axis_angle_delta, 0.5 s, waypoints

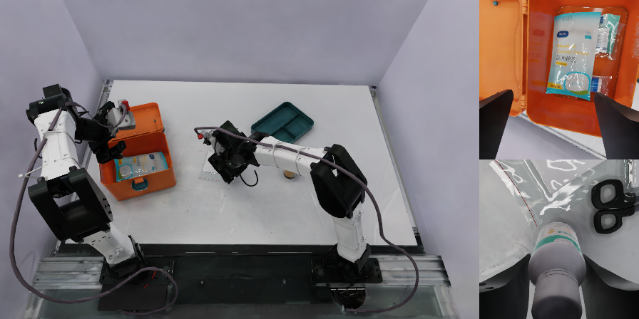R 305 41 59, 31 34 -89, 75 -66 0, 44. L 327 370 205, 40 -51 -76, -90 -35 -24, 85. Camera -185 39 940, 52 -3 -85, -1 -100 3

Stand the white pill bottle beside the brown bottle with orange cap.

right position: 0.0 0.0 2.2; rotation: 0.73 -0.69 0.00 1.3; gripper: 3.4
left position: 0.0 0.0 -0.1; rotation: -0.42 0.91 0.01 0.2; gripper: 8.6
